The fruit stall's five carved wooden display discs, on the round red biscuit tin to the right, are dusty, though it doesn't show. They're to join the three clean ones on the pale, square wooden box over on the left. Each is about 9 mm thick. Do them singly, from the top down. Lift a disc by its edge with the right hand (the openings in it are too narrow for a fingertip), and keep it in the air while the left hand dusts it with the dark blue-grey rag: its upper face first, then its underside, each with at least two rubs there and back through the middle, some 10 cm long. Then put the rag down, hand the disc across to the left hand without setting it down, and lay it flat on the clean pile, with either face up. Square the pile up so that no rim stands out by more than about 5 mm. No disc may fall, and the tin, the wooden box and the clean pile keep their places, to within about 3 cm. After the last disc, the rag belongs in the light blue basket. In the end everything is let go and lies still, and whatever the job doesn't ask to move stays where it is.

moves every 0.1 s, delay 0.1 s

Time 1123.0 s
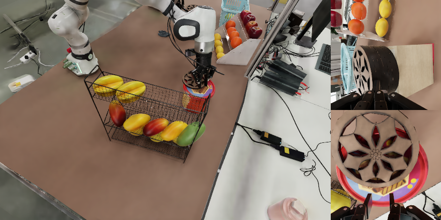C554 R558669411514593467593499537032e439573467 L548666606580556522446583485000e511554684

R490491511501500503500
R490492511501500503500
R491492511501500503500
R491492510501501503500
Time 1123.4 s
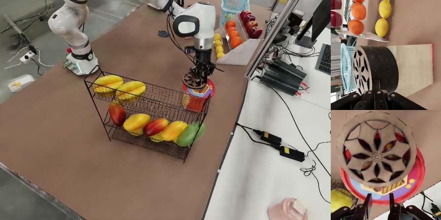C554 R557666413514593467593499537032e437571468 L548666606580556522446583486000e511554684

R491492510
R492494508
R492496506
R493497504
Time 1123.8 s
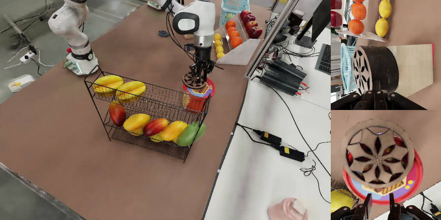C554 R557665415514594467593499537032e436570469 L548666606580556522446583486000e511554684

R493498503
R494498502
R494498502
R496498502
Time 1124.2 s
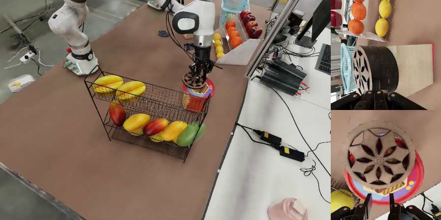C554 R556665415512594468593500537032e436570469 L548666606580556522446583486000e511554684

R498498502
hold
hold
hold
